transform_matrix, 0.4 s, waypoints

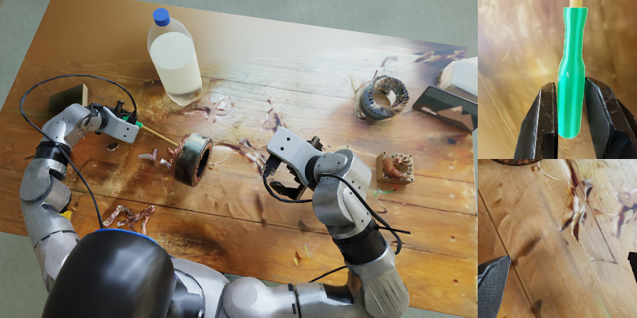R 266 -172 217, 25 43 -87, 91 -42 6, 81. L 394 253 23, 47 -18 -86, -80 33 -50, 16. Camera 85 -111 797, 30 5 -95, 16 -99 0
right matrix: 0.339 0.906 0.252 0.266 0.801 -0.418 0.429 -0.172 0.494 0.056 -0.868 0.217; gripper: 0.081
left matrix: -0.373 -0.801 0.468 0.394 -0.928 0.326 -0.182 0.253 -0.007 -0.502 -0.865 0.023; gripper: 0.016

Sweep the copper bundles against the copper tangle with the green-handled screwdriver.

right matrix: 0.339 0.906 0.253 0.266 0.801 -0.419 0.428 -0.172 0.494 0.057 -0.868 0.217; gripper: 0.082
left matrix: -0.413 -0.820 0.396 0.361 -0.911 0.377 -0.169 0.261 -0.011 -0.431 -0.902 0.019; gripper: 0.000
